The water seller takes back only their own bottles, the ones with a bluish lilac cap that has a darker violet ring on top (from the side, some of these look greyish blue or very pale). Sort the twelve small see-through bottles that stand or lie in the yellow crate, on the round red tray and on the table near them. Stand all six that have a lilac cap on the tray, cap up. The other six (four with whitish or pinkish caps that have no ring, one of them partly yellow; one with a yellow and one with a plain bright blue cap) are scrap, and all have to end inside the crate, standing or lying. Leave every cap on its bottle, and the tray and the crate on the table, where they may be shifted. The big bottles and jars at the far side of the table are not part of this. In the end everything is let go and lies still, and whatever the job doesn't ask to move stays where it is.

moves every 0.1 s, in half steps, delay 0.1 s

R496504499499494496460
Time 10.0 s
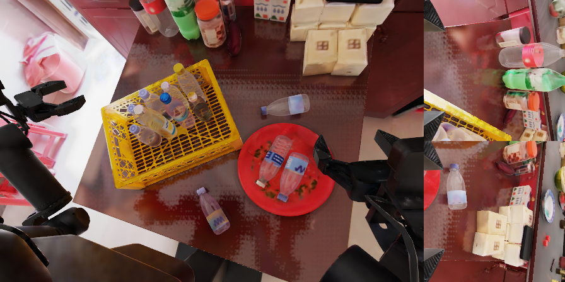C571 R548624287498558581600499503103e509613171 L360627337547558567582500443103e373620229

R491508499498486492460
R477524493495470485460
R465534488493458479464
R454548479490446474479e570440434
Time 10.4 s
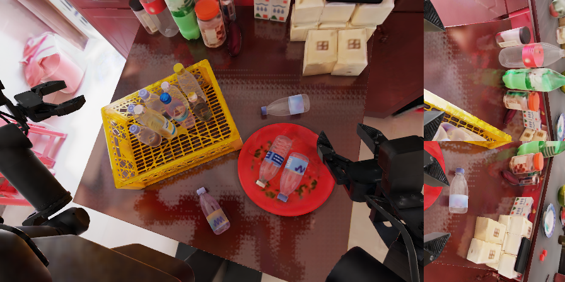C571 R545626287491559580598490518063e513610166 L360627337547558567582500443103e373620229

R449552476490440469488e582434441
R451558469489438466500
R448558468490438468500
R449554470492438469500
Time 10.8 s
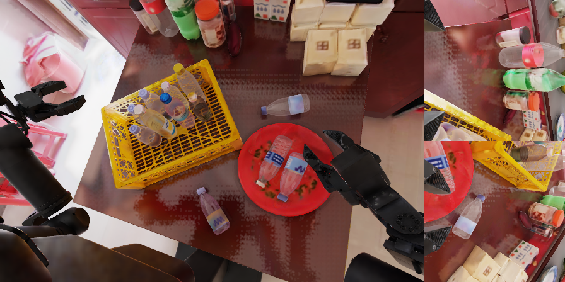C571 R534634283473567569577471557047e527599157 L360627337547558567582500443103e373620229

R449552470494438466500
R453552469494438466500
R450550467494436468500
R454548466497438470500
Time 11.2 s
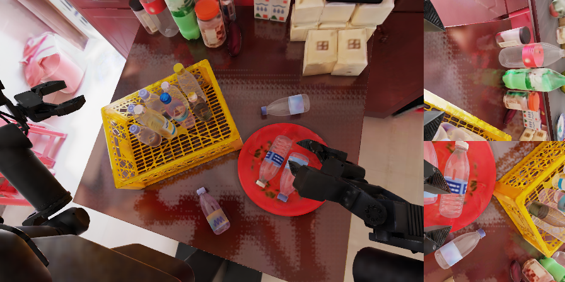C571 R525643278463575554541461582046e540591157 L360627337547558567582500443103e373620229

R454546466499436469500
R455546464499436469500
R457544463501436468500
R458542461503436468500
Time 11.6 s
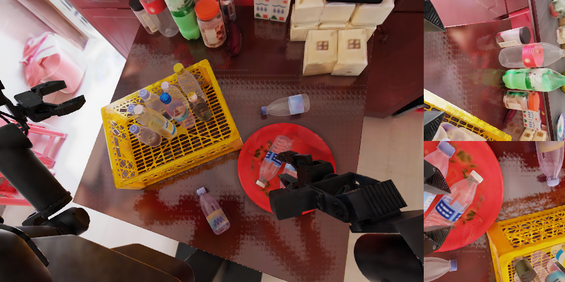C571 R514653270462586534484458589046e554583166 L360627337547558567582500443103e373620229

R460538460503436470500
R462534459502438472500
R467532460504440474500
R471526469504448478500
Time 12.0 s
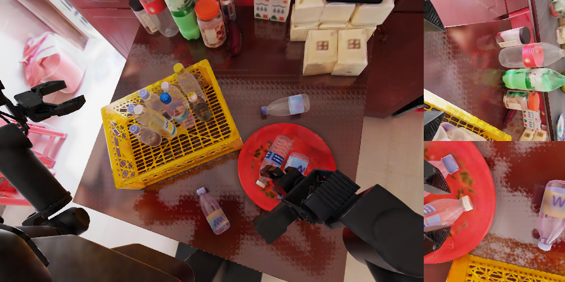C571 R506662261470593520438465571046e561579176 L360627337547558567582500443103e373620229

R475520474503458482500
R484512488505474488500
R487506492503484495500
R492502496501492497500
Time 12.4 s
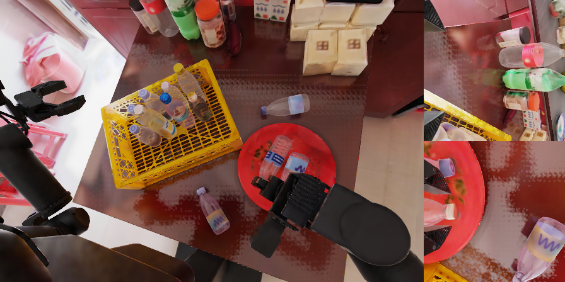C571 R503666257476596515419472551046e562582181 L360627337547558567582500443103e373620229

hold
hold
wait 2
R495516506
R492532509
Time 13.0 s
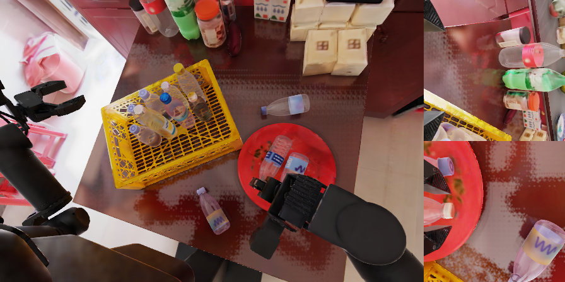C571 R502666257477596515417473549046e561583181 L360627337547558567582500443103e373620229

R490546509
R488554510
R490544507
R491530505
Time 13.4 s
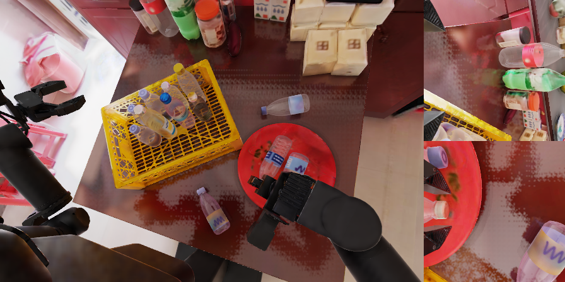C571 R500675258477596515417473549046e557589183 L360627337547558567582500443103e373620229

R497516503
R498506501
hold
hold
